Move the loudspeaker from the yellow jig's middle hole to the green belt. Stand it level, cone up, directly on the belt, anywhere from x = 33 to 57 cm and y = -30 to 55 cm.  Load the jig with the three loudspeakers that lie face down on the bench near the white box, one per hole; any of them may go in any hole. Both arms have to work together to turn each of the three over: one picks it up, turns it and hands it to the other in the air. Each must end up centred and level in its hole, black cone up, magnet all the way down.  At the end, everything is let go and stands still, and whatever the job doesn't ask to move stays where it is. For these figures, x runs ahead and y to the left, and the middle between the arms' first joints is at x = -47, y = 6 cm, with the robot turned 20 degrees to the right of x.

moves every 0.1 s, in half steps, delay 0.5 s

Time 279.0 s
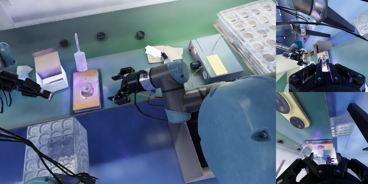C560 R463660348418555516488510401086 L403661343582556490445583509020

R463484466502506531500 L546482499494504471490
R463484466500506530500 L546482499494504471490
R464482468502506528500 L546482499494504471490
R464482468502506528500 L544482498495502474490
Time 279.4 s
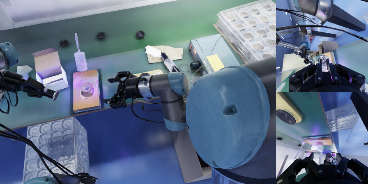C560 R459658345412543519483509402086 L408659343589544488456590507020

R462480470503506527500 L544482498495502474490
R461480472503506527500 L542480496496502475490
R461478476501506526500 L544478495496502475490
R460476480501506526500 L542478494495502476490
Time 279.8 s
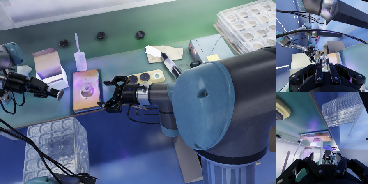C560 R454656341408532522479507403086 L414657342594532485468595506020

R462474484501506523500 L541476495497502478490
R471480489501504518500 L531482495497502483490
R470478493501504516500 L531480495496502485490
R470476498501504516500 L531478495496502485490
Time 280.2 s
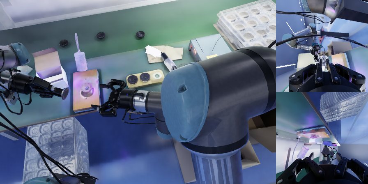C560 R450654338405521525475505403086 L419655342596521484479598504020

R467472501500504517500 L532476494497502483490
R465470504501504516500 L533474492497502483490
R464468506501504516500 L534472490496502485490
R464468508501504516500 L534472490498502486490
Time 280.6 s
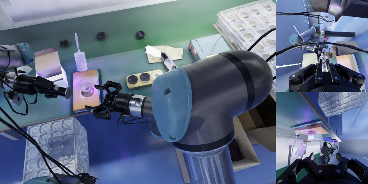C560 R445652336405512528473503404086 L424652341598512483488599502020

R464468508502502511500 L534470490497502490490
R464468508501502508500 L534470490499502494490
R472476507 L528478493
R482484504 L519484494
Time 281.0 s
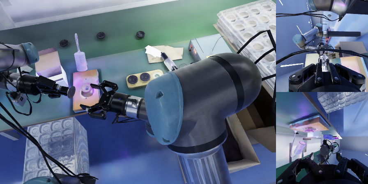C560 R441649336405505529471501404086 L428649340598505482495600501020

R490490503 L511490495
R494492501 L507496498
R497494500 L504498498
R497494500
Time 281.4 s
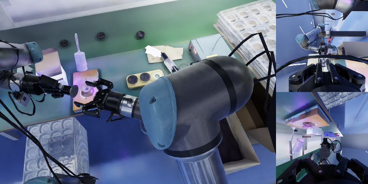C560 R437645337405500530470500405086 L432645339598501481499600500020

R498494499
R500496500
hold
hold
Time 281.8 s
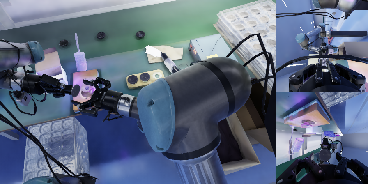C560 R436644338405500531469500405086 L433644338598500481500600500020

hold
hold
R503502500498500499460
R504502498500500500460
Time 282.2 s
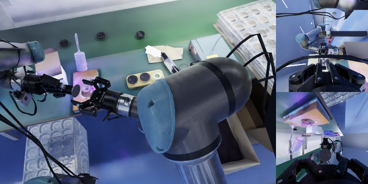C560 R435643338405500531469500405086 L434644338598500481500600500020

R504502498498500499460
hold
R503502500500500500460
R500502500500500500460
R500502500500500500460
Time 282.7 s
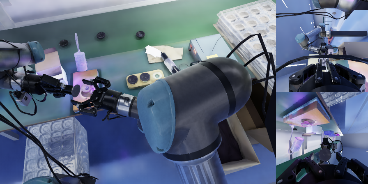C560 R435643338405500531469500405086 L434644338598500481500600500020

R500502500500500500460
R500500500500500500460 L499498502500500500525
L499498502500500500525
L499498502500500500525
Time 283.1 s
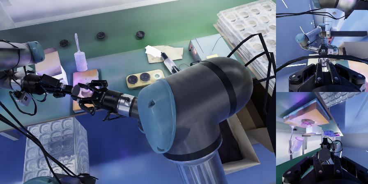C560 R436643337405500531469500405049 L434644338598500481500600500020

L499498502500498500525
R507498498 L493498502500498500523
R512498497 L486498505500500500506
R519496494499500494490 L481494506
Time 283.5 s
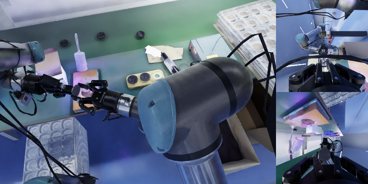C560 R436643337405500531469500405049 L434644338598500481500600500020

R522492494497500490490 L477492508
R525490493494500478490 L475488507
R525490493490500466490 L475486507
R523488492486500455490 L475484507
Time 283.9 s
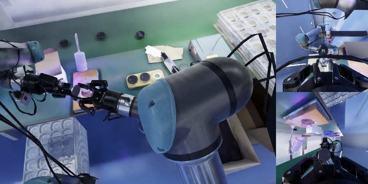C560 R436643337405500531469500405049 L433644338598500481500600500045

R523488492483500445490 L478482506
R522486491481500441490 L481478506
R522486491481500439490 L481476506
R518484489479498440490 L484474505
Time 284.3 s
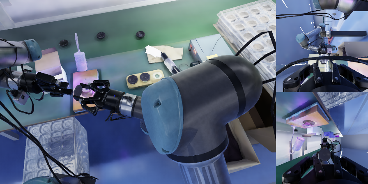C560 R438642337405504531469500405049 L431643339598500481500600500045

R517482487481498441490 L485474504
R514484488485498452490 L488476503
R513484489488498462490 L489478502
R509488492493498475490 L492484501
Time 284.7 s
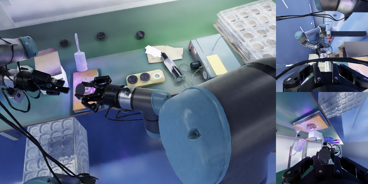C560 R441640337408526530469500405049 L428641340598500481500600500045

R505492494495500486490 L494488501
R502494497498500493490 L497492500
R501496498 L500494500
hold
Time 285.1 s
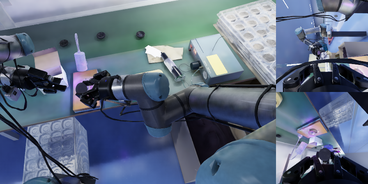C560 R443639336417549527469500405049 L426638341598500481500600500045

hold
hold
hold
hold
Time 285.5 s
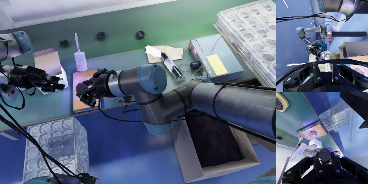C560 R444638335421556525469500405049 L425637341598500481500600500045

R501504506501500498490
R512514524503500492490
R528530550505498484490
R548548580506496475490
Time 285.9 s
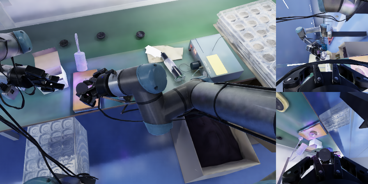C560 R444637335421556525469500405049 L425636341598500481500600500045

R573568610508494466490
R598584634508490456490
R623596647508486449490
R648606653506482445490
R669610649501476441490
R686610639497470440490
